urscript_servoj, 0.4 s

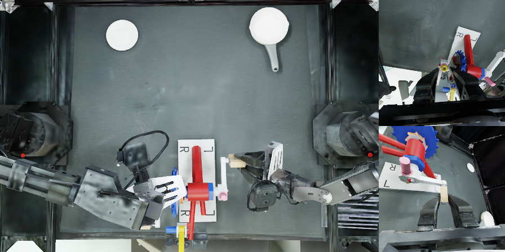R joints 34 -14 51 -75 43 77, -70 -122 142, 27 77 -58, 90 1 43, 16. L joints -19 10 -4 0 83 -128, -143 83 179, 0 -1 -100, 31 -95 1, 28. Camera -21 -3 832, 6 1 -100, 0 -100 -1
servoj([0.5987, -0.2529, 0.8902, -1.3098, 0.7579, 1.3465]) # right
rq_move(189) # right
servoj([-0.3260, 0.1671, -0.0770, -0.0085, 1.4474, -2.2314]) # left
rq_move(138) # left

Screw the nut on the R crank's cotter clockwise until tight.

rq_move(194) # right
servoj([-0.3323, 0.1666, -0.0729, -0.0039, 1.4420, -2.2357]) # left
rq_move(255) # left
